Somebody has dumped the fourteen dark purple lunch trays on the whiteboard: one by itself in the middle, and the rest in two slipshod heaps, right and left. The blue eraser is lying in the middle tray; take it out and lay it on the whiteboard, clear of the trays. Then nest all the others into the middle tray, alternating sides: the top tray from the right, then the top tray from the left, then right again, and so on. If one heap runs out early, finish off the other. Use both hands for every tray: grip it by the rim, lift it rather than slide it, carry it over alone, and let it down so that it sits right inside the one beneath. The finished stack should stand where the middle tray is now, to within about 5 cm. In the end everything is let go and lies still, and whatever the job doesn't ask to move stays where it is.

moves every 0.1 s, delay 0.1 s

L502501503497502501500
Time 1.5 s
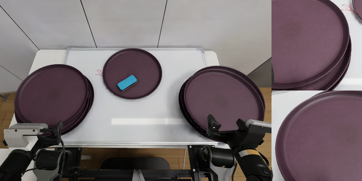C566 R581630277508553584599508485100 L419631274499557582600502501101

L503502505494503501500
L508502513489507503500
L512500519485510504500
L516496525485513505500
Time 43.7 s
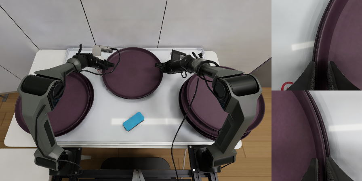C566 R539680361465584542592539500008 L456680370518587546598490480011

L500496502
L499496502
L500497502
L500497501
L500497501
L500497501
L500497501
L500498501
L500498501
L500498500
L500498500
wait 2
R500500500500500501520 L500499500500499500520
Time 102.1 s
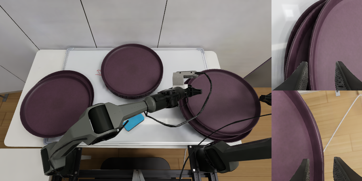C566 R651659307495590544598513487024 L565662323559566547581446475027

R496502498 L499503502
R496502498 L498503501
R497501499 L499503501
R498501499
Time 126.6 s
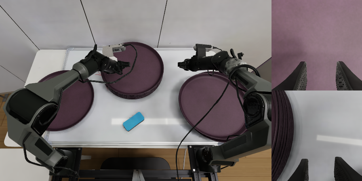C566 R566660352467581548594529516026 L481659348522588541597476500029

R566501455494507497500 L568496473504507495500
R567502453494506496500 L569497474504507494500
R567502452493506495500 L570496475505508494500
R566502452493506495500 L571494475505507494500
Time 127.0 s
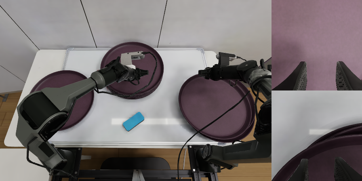C566 R589659339474585546596526506026 L503659338529586542595471493029

R565501452493506496500 L570494474505507494500
R565501451493505496500 L570494473505507494500
R565501452494505496500 L569494473505507494500
R565499453495504496500 L569495473504506495500
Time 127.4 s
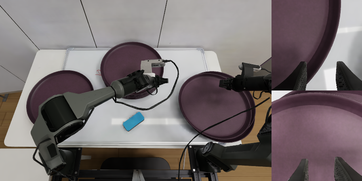C566 R614659322483590540598521495026 L529659329539582543592465484029

R566500454496503497500 L569496473503505496500
R560506457496502498500 L561502474502504498500
R554510460497501499500 L553509476502503499500
R537514471 L534514484
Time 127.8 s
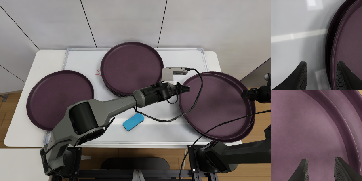C566 R633660310487592538598518491026 L549659321545579542589460479029

R524516480 L520517491
R511512490 L508510497
R505506495 L503502500
R503502498 L502496500
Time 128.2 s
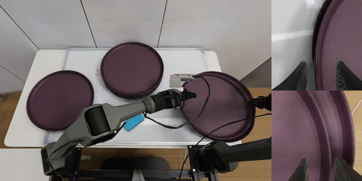C566 R641664303486592536598518491026 L556666318544579542590461479029

R502501499 L502494499
R502501499 L502495499
R502501499 L502495499
R502501499 L502495499
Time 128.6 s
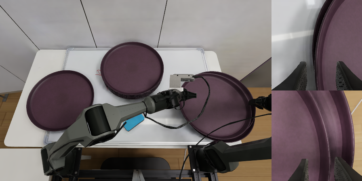C566 R641664303486592536598518492026 L556666318544579542590461479029

L501496499
L500497500
hold
hold
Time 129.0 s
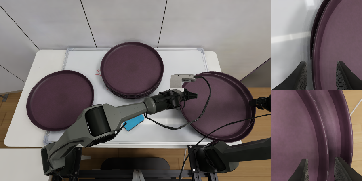C566 R641664303486592536598518491026 L557665318545578543589461478029

hold
hold
R500507502 L502505502
R501512503 L504510504
R501515504 L505513505
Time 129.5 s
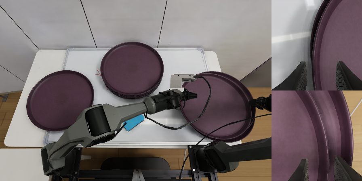C566 R641665303486592536598518491026 L557665318545578543589461478029

R500511504 L504515504
R500509503 L504515504
R499508503 L504514504
R498509503 L504513505
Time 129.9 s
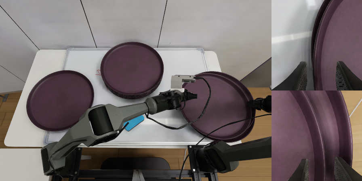C566 R642669304486592537598519490026 L558668318544579543590462477029

R498510503 L504513505
R498509504 L504513505
R498507504 L503511505
R497504503 L502508504
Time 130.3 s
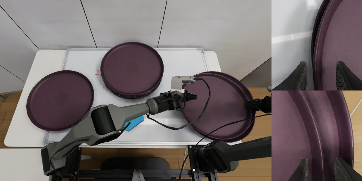C566 R642672304486592537598519490026 L558671319544579543590462477029

R497502503 L502506504
R497501503499499500491 L502505504499499498486
R498501503499499500491 L502505503499499499486
R498501502 L501505503499500499493
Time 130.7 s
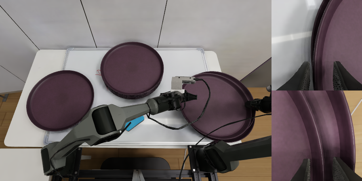C566 R642673304486592536598519490019 L559671319544579543590462477017

L501505502
L501503501
L500502499
R500500500500500499482 L500501499500500500484
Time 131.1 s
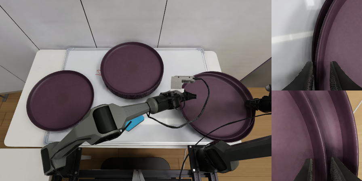C566 R641673305486592536598519490018 L559672320545579543590461479016

R501500500500500499482 L500500499500500500484
R501500499500500500490 L500500499500500500494
R501500499500500500490 L500500499500500500494
R501500499500500499490 L500500499500500500494
hold
R500500500
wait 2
R500493500 L500493499
R500485500 L500486499
R500473500 L499473499
